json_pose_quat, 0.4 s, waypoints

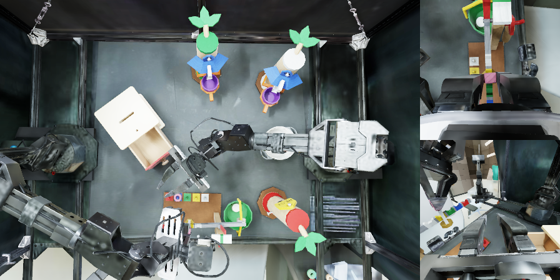R -103 104 191, -64 77 0, 77 64 -1, 24. L -200 35 230, -5 -43 -90, -100 7 2, 13. Camera 2 -3 852, 6 -3 -100, 0 -100 3
{"right": {"position": [-0.103, 0.104, 0.191], "rotation": [0.640, -0.303, -0.640, -0.298], "gripper": 0.024}, "left": {"position": [-0.200, 0.035, 0.230], "rotation": [0.170, 0.666, -0.711, 0.147], "gripper": 0.013}}

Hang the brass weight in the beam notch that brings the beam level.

{"right": {"rotation": [0.640, -0.304, -0.639, -0.298]}, "left": {"position": [-0.199, 0.032, 0.230], "rotation": [0.173, 0.665, -0.712, 0.147], "gripper": 0.000}}
